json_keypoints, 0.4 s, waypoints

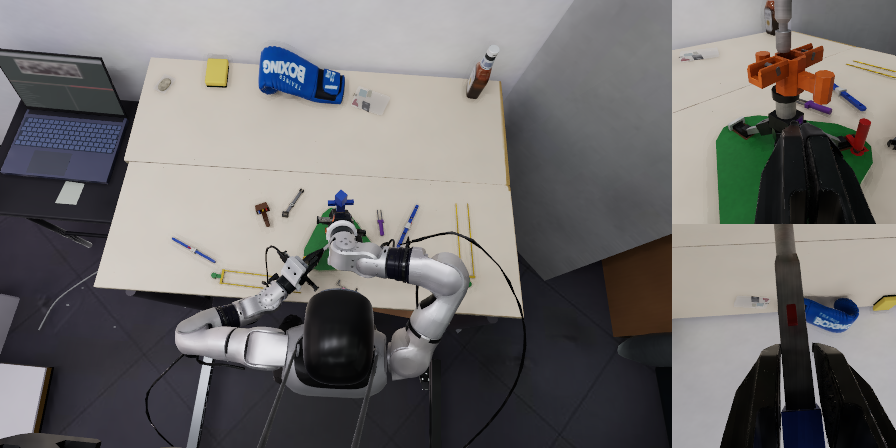R 307 13 257, 74 8 -67, -5 100 7, 18. L 245 56 123, 75 -65 -10, -65 -76 0, 0. Camera -13 14 1079, 33 1 -94, 6 -100 1
{"right": {"points": [218.6, 3.8, 337.4, 308.1, -5.5, 255.8, 306.3, 32.2, 258.3]}, "left": {"points": [154.3, 134.5, 134.5, 238.1, 48.8, 123.0, 251.2, 63.9, 123.0]}}

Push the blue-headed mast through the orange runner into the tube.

{"right": {"points": [217.4, 4.6, 334.7, 306.2, 4.2, 253.4, 305.3, 24.1, 254.7]}, "left": {"points": [154.5, 134.6, 134.6, 238.2, 48.8, 123.0, 251.3, 63.9, 123.0]}}
